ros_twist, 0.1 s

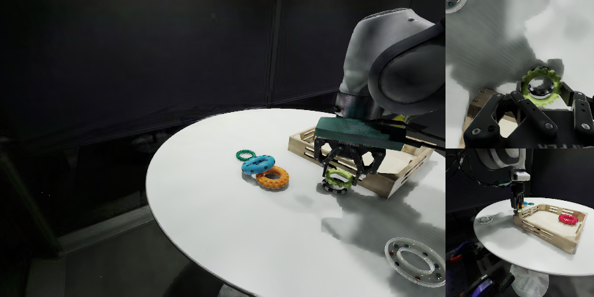R 518 84 33, 0 -2 -100, 91 42 -1, 66. Camera 292 542 365, 76 -43 -49, -51 -86 -4

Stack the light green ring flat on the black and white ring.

twist: {linear: {x: -0.002, y: 0.000, z: -0.013}, angular: {x: 0.00, y: 0.00, z: 0.00}}
gripper: {position: 0.026}
